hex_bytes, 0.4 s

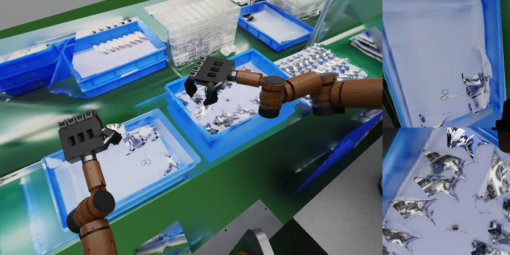R 45 726 735, 0 100 -8, 44 -7 -89, 70, tips -93 -68 154, -117 -142 155, -92 -160 153, -37 -90 42, -19 -109 35. L -334 734 553, 16 89 42, -87 -7 49, 33, tips -93 75 148, -102 120 142, -76 137 145, -37 91 42, -18 109 34. Camera 986, 0 79 62, 100 0 0

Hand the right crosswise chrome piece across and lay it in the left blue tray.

8627D8A5E8169DB7B188E800800800800800800800800800800800800800800800C87AB09307858F55FFCAB800800800800800800800800800800800800800800800
